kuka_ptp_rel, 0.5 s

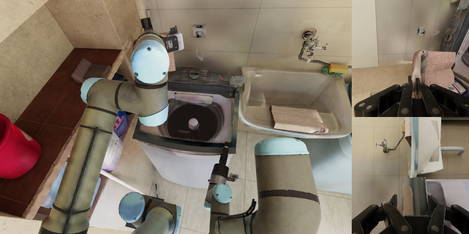R joints 3 -108 -144 -95 11 80, 385 -59 98, 99 -13 -4, -4 2 -100, 71. L joints -94 -68 -93 -45 114 260, 473 245 679, 85 34 -41, -38 -15 -91, 9. Camera -52 -3 1047, 51 22 -83, 21 -97 -13

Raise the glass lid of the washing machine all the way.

R: GRIP(70.3)
L: PTP_REL {A1 5.12, A2 -2.27, A3 0.58, A4 2.03, A5 2.04, A6 -0.46}
L: GRIP(0.0)
